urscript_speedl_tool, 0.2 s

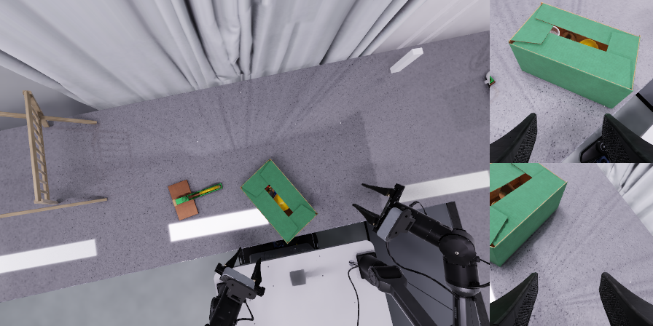R 341 662 -47, -64 64 42, 31 -29 91, 59. L 11 688 -225, 36 67 65, 89 -3 -46, 59. Camera 867, 0 100 8, 100 0 0

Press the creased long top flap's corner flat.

speedl(in_tool([0.000, 0.000, 0.000, 0.00, 0.00, 0.00]), a=5) # right
rq_move(102) # right
speedl(in_tool([0.001, 0.004, -0.002, 0.00, 0.00, 0.00]), a=5) # left
rq_move(103) # left
